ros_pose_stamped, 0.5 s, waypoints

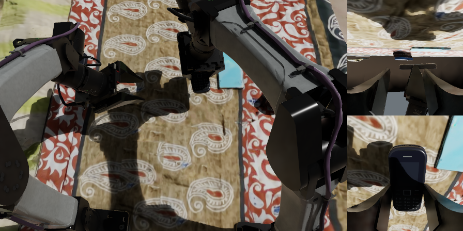R 387 -21 85, 28 7 -96, 20 -98 -1, 48. L 327 135 84, 10 -58 -81, 98 18 0, 52. Camera 57 -2 646, 35 6 -94, 8 -100 -4
right_pose: {position: {x: 0.3873, y: -0.0206, z: 0.0853}, orientation: {x: -0.984, y: -0.099, z: -0.143, w: 0.022}}
right_gripper: {position: 0.0478}
left_pose: {position: {x: 0.3271, y: 0.1354, z: 0.0845}, orientation: {x: 0.610, y: 0.729, z: -0.199, w: 0.237}}
left_gripper: {position: 0.0520}

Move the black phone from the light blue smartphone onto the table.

right_pose: {position: {x: 0.3449, y: 0.0213, z: 0.0721}, orientation: {x: -0.983, y: -0.084, z: -0.162, w: 0.010}}
right_gripper: {position: 0.0034}
left_pose: {position: {x: 0.3272, y: 0.1354, z: 0.0845}, orientation: {x: 0.610, y: 0.729, z: -0.198, w: 0.238}}
left_gripper: {position: 0.0517}
